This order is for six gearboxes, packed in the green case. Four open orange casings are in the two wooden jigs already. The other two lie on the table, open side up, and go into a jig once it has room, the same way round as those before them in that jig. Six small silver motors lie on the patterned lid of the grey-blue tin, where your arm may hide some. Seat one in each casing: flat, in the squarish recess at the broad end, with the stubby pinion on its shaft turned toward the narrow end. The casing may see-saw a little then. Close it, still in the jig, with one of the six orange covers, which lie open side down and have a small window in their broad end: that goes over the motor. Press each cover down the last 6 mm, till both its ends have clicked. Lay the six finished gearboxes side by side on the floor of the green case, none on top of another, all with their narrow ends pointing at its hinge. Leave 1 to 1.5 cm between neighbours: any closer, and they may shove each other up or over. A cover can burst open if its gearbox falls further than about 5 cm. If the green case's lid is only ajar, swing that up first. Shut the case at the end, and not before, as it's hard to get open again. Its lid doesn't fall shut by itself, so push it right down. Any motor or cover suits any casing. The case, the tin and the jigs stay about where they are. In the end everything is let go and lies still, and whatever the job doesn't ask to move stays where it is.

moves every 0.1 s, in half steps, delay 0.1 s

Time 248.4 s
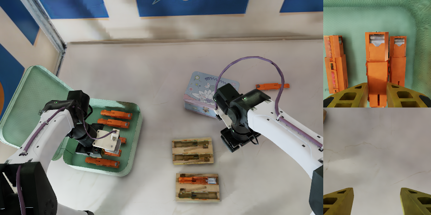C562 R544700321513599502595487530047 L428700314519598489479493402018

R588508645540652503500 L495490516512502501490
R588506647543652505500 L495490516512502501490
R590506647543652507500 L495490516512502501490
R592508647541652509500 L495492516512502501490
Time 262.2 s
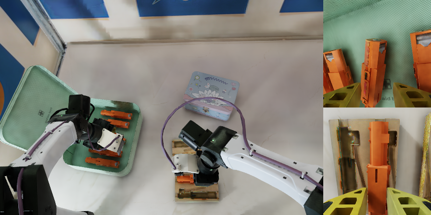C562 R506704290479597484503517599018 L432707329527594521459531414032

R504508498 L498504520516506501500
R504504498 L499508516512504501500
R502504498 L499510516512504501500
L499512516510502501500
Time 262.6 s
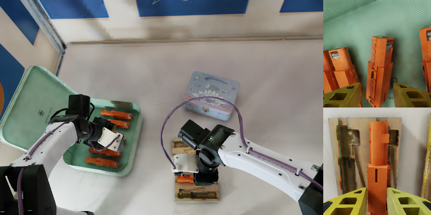C562 R507705289480596482503519598018 L432707330527593524459534415032

L497514514508502501500
L499514514508502501500
L499510512508502501500
L499506510510502501500
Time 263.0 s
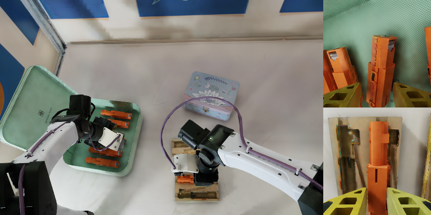C562 R507705289480596482503519598018 L432709331527593524459534415032

L499506508508502501500
L499504508508502501500
L499502508508502501500
L499502508508502501500
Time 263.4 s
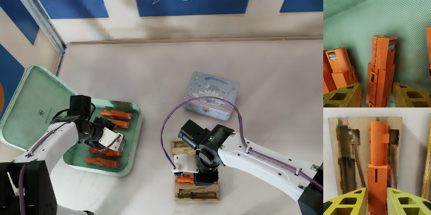C562 R507705289480596482503519598018 L432709331527593525459534416032

L499502508508502501500
L499498508506502500500
L498496506
L498496504
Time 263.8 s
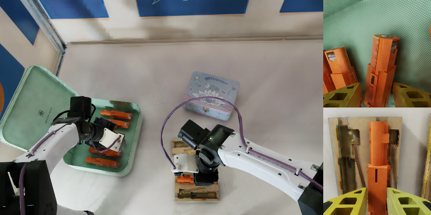C562 R507705289480596482503519598018 L432710332527593527458536417032

hold
hold
hold
R500502500
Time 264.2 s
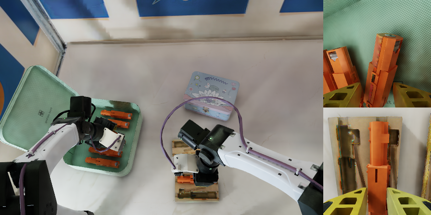C562 R507705289480596482503519598018 L432710332527592527458537417032

R500504502 L502500500
R500508502 L502502500
R500512502 L502504500
R498512502
R498512502
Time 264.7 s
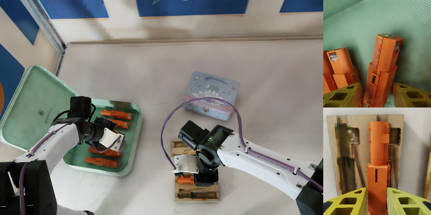C562 R507706289481596481503520598018 L432710332527592527458537417032

R496510504
R498512502
R504518502500500496490 L500502500500500500489
R510526501499500492490 L500502500500500500489
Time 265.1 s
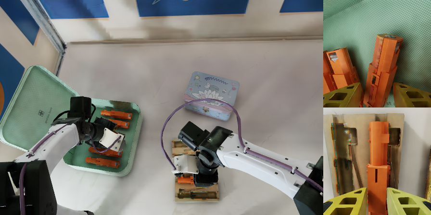C562 R507707289481596482503519598018 L432710332527592527458537417029

R518538501499500488490 L500502500500500500494
R526550498499500482490
R526546498499500482490 L500500500
R528546498499500482490 L500500498498498500500
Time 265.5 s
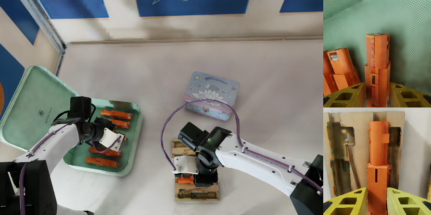C562 R507709289481596481503520598018 L432710332527592528458537418024

R528544498499500482490 L500498496498494500500
R528544498499500482490 L500494494498490500500
R526544498499500482490 L497492492496486502500
R526544498499500482490 L495490490494482502500
R516532499499500488490 L493488487489478507500
R508520501500500494490 L491488485483472511500
